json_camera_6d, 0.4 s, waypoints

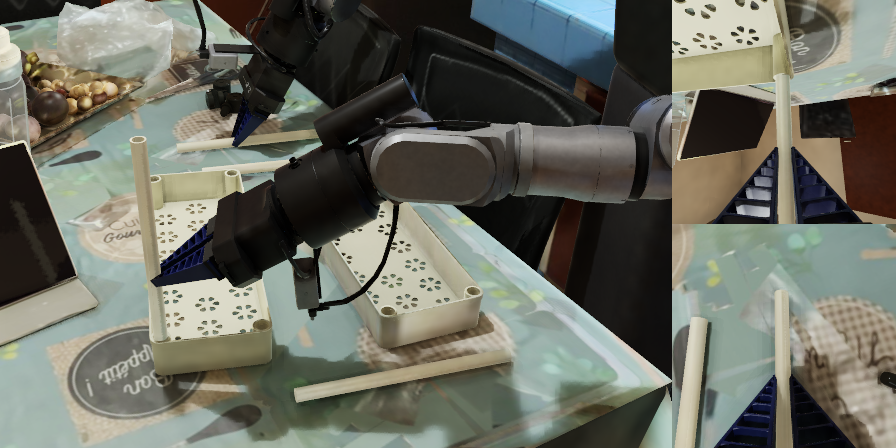R -163 -137 1366, -54 77 34, -27 -54 80, 14. L -177 54 869, -85 47 24, 6 53 -84, 14. Camera 655, 3 -83 -55
{"right": {"position": [-0.163, -0.137, 1.366], "rotation": [-0.796, -0.338, -0.502, -0.274, -0.539, 0.797], "gripper": 0.014}, "left": {"position": [-0.177, 0.054, 0.869], "rotation": [0.524, 0.703, 0.480, 0.056, 0.534, -0.843], "gripper": 0.014}}

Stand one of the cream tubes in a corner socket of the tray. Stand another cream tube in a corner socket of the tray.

{"right": {"position": [-0.163, -0.138, 1.366], "rotation": [-0.796, -0.336, -0.503, -0.275, -0.539, 0.796], "gripper": 0.000}, "left": {"position": [-0.173, 0.069, 0.880], "rotation": [0.520, 0.703, 0.485, 0.057, 0.539, -0.841], "gripper": 0.000}}
